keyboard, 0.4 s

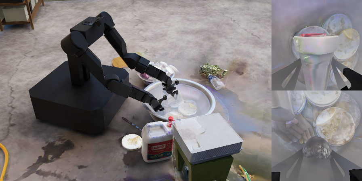R 189 1265 1562, 47 86 20, 42 -1 -91, 66. L 300 1253 1738, 36 93 -7, 56 -27 -78, 81. Camera 1331, 0 56 83, 100 0 0

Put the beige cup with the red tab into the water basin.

R> d1 f1 w1 x38 L> d1 r1 s1 x41
